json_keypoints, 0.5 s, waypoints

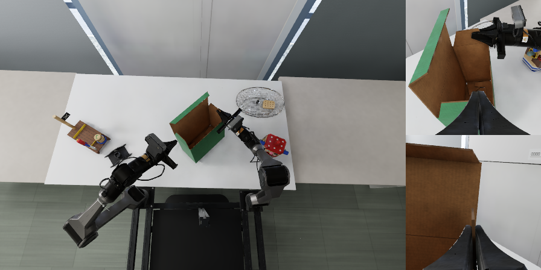R 416 -93 263, 67 74 8, 73 -68 13, 2. L 208 103 377, 65 -60 -47, -68 -73 0, 0. Camera 0 0 1108, 32 -2 -95, 3 -100 3
{"right": {"points": [335.8, -181.8, 253.5, 408.2, -85.9, 261.9, 424.4, -100.9, 264.9]}, "left": {"points": [130.7, 175.1, 433.4, 201.6, 95.6, 377.2, 215.2, 110.2, 377.3]}}

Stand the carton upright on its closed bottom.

{"right": {"points": [343.2, -179.9, 248.5, 411.9, -80.1, 255.9, 438.5, -105.8, 260.9]}, "left": {"points": [130.1, 176.1, 434.8, 200.5, 95.2, 379.9, 214.3, 109.7, 380.0]}}
